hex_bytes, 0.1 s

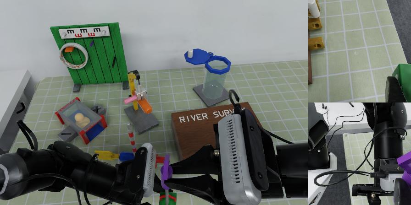R 14 300 127, -90 42 12, 12 -2 99, 15. L -2 472 146, 77 62 -10, -12 -1 -99, 34. Camera 588, -4 75 66, 100 5 0

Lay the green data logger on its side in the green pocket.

84280C7DD7F47F87FBFFF7FB7F17F18177F17FDFFF
